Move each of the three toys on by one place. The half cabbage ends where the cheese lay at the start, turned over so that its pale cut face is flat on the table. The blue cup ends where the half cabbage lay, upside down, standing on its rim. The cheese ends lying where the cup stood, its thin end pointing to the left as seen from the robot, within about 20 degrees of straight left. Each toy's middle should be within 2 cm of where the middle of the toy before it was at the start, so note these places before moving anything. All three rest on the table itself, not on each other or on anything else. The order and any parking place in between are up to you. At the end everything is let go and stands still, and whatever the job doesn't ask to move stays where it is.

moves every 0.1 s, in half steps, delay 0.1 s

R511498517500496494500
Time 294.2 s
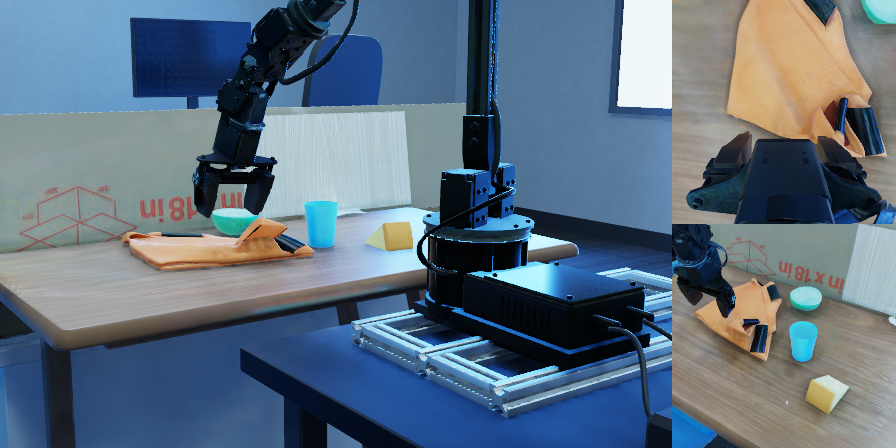C511 R471542476473595518425491435056

R521494532497496488500
R544490558495494483500
R557486574496490478500
R564490580491492478500
R562492575487490479500
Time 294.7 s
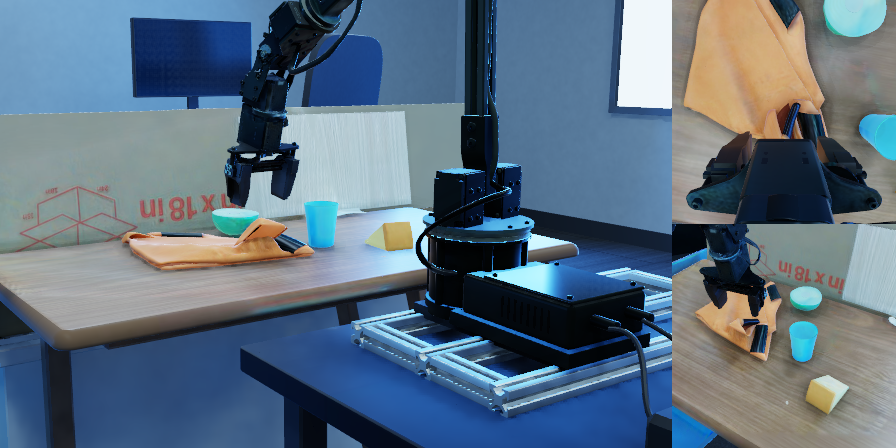C511 R481540487485598514432500427056

R557496568487492484500
R551498559488492485500
R544500547487494488500
R539502538488496492500
R528502528491498495500
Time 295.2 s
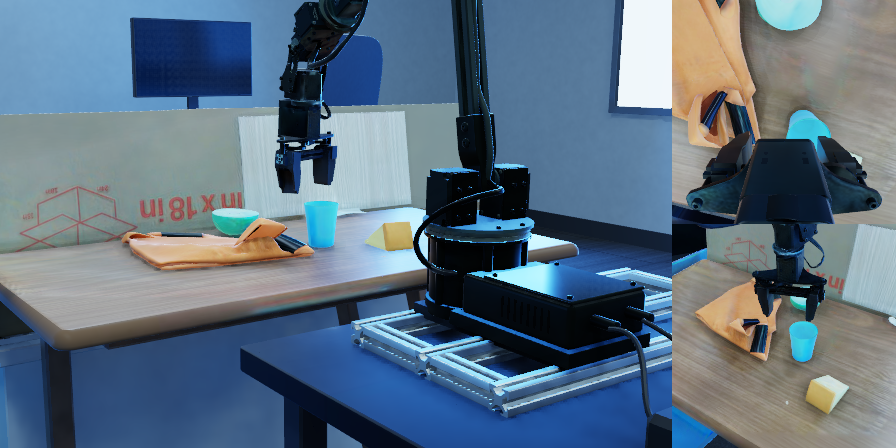C511 R493539501497600503441501419056

R521500520494498496500
R511500511
R504500505
hold
hold
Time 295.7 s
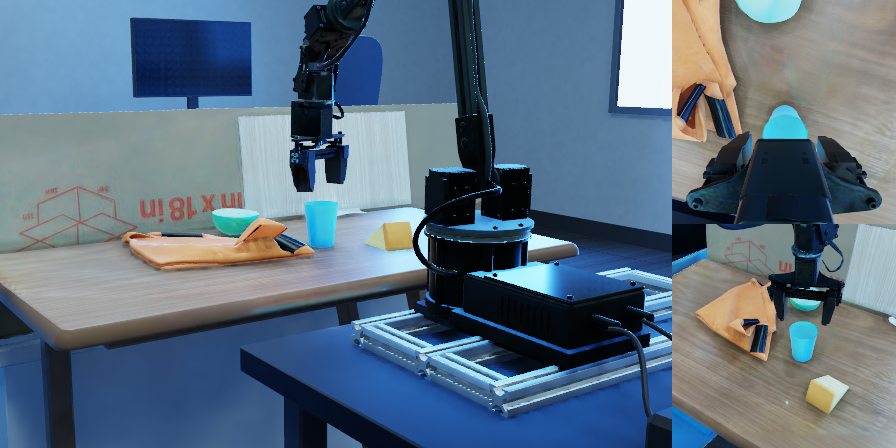C511 R496539504499600501443500418056

hold
hold
hold
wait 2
R502516499
R503530497498502501500
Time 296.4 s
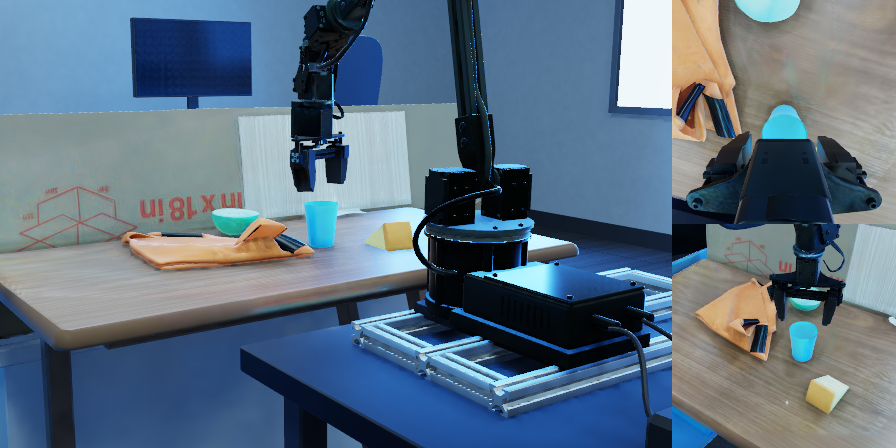C511 R497540505499600500443500418056

R502542495
R500544494
R499538492
R500532494
R498524494
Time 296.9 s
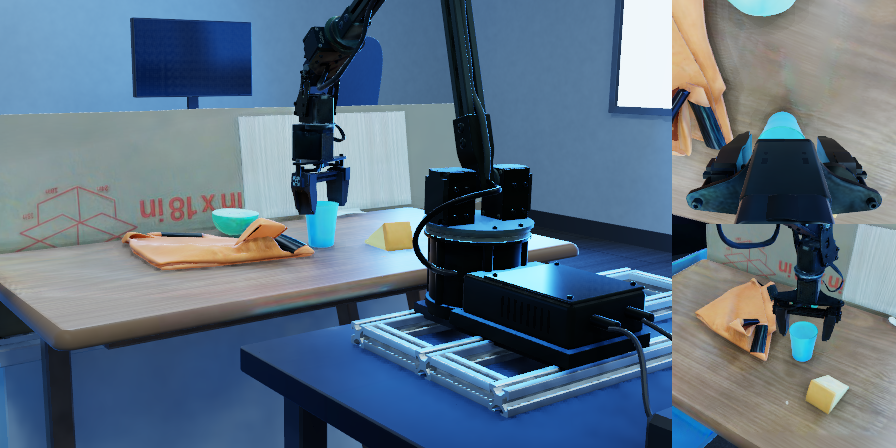C511 R497547505500600500442500418056

R498520494
R498512494501500502494
R498508494501500502494
R498504494498500501487
R497502497500500500487
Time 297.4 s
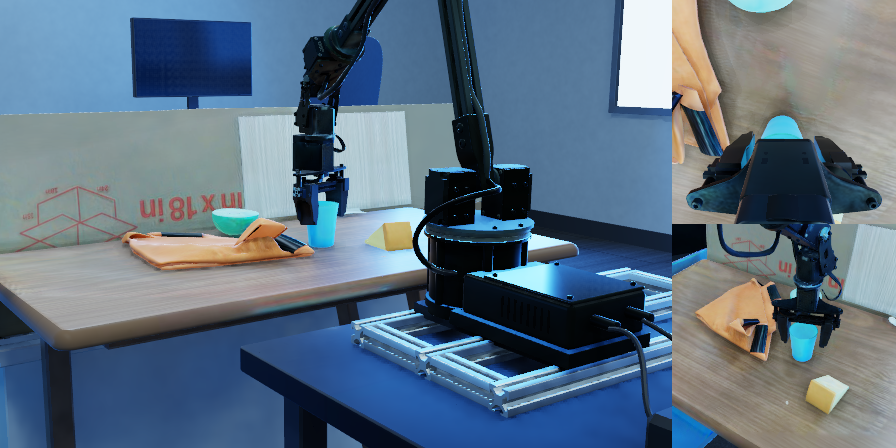C511 R497550505500600500442500418048

R497504497501500502487
R497502497499500503487
R499502498500500500494
R502502499500500500494
R498480501501500502494
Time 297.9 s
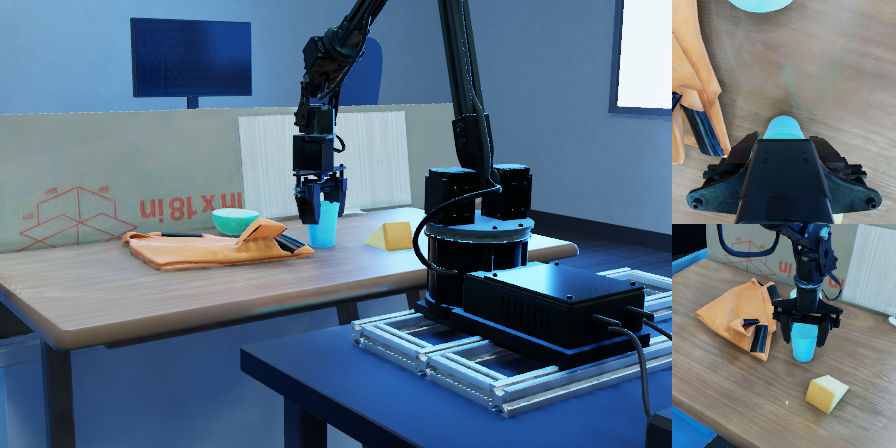C511 R497550505500600500442500418042

R496458501503500501504
R497452503
R498452505
R498468507
R496480506
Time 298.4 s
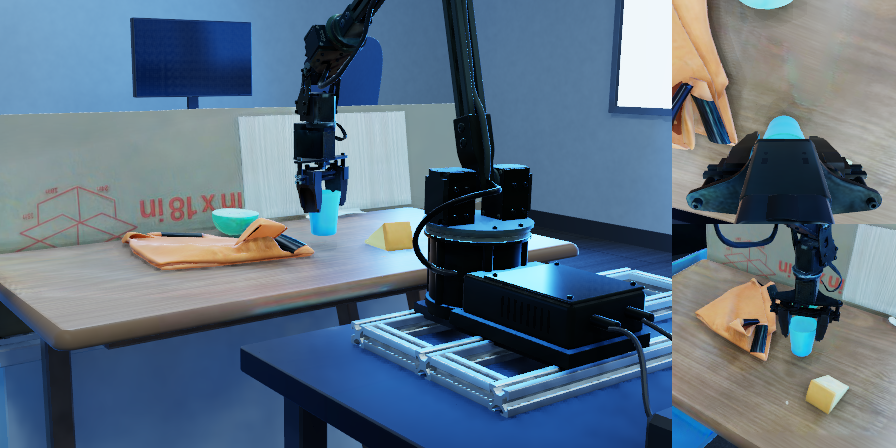C511 R498546504500600499442499418042

R497486503
R498486505
R497486503
R497486503
R499490503
R501492502
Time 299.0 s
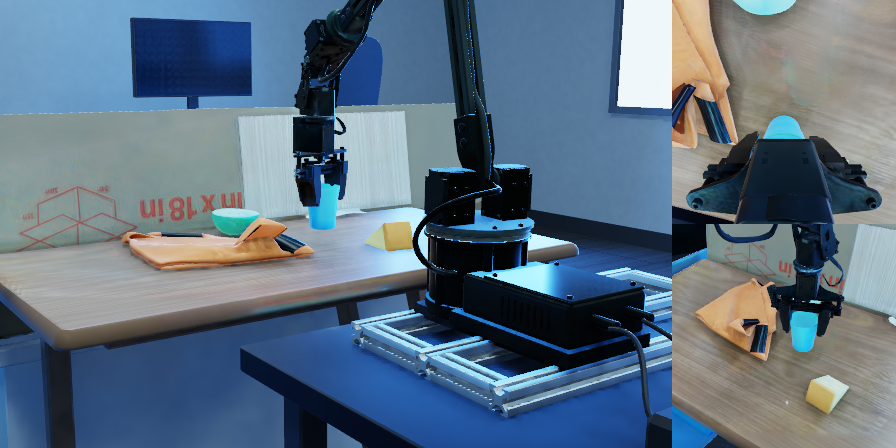C511 R497544504500600499442499418042

R501496502
hold
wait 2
R508502516499504498500
R515502533497510499500
R532502558496520500500
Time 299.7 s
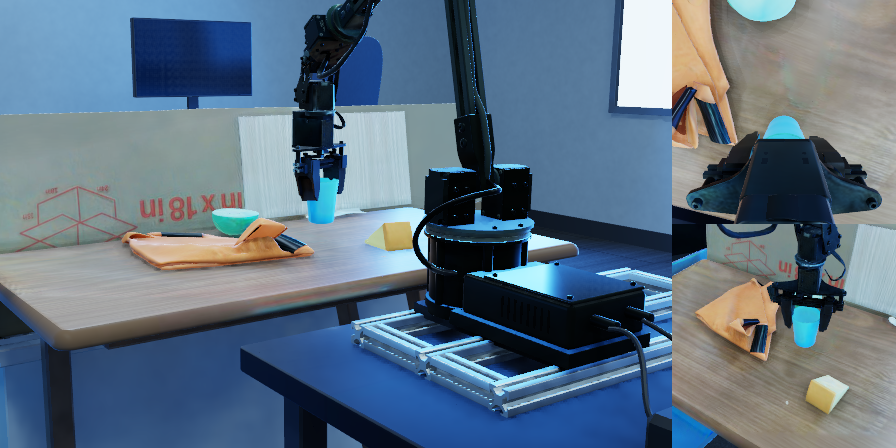C511 R497542506499600501442500419042

R546506574495526498500
R554506582497526497500
R554506582497524499500
R552510576497522499500
R549514571497520499500
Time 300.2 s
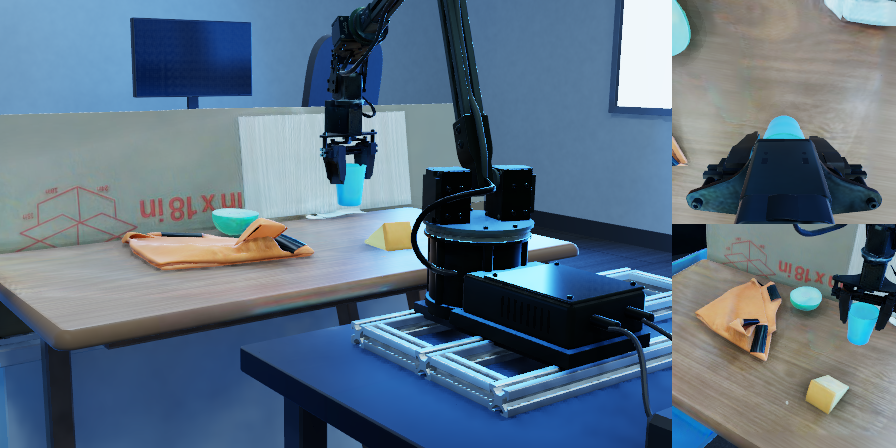C511 R507540525499600500428499431042

R544518562497518499500
R541522555497516499500
R537528544497512499500
R533536534499510498500
R522544517497508499500
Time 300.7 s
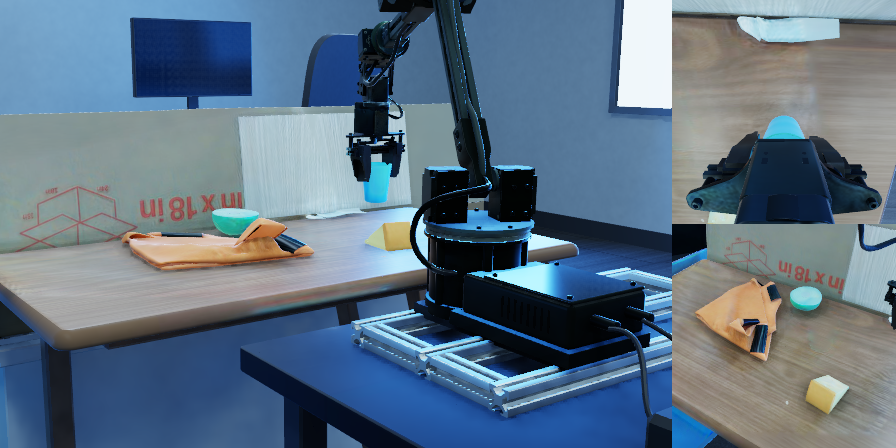C511 R516542539499600501420500440042

R514550508
R508542499
R506538498
R506524498497502499514
R507522495496502500513
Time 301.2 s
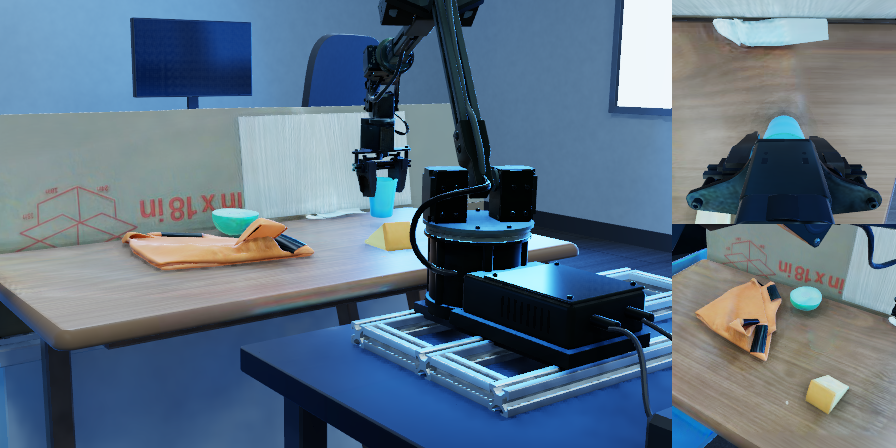C511 R518547542499600501419500441044

R507518495497502499509
R507518495
R506516498
R506514498
R506510498
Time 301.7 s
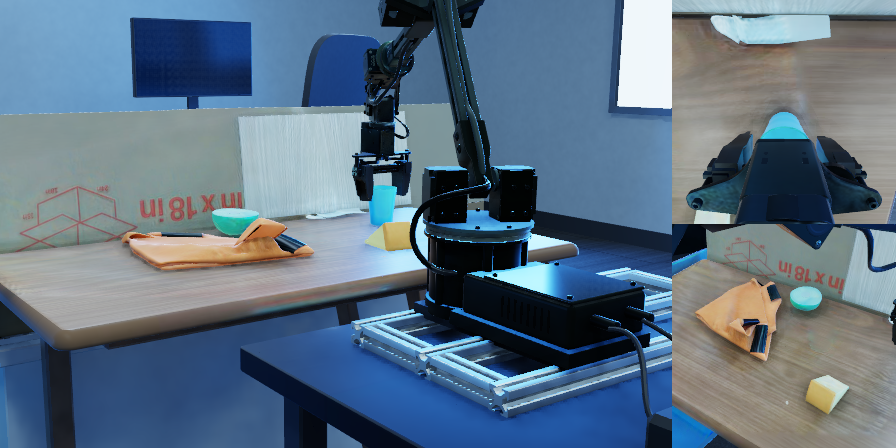C511 R518548541499600501419500442055

R504508499
hold
hold
hold
hold
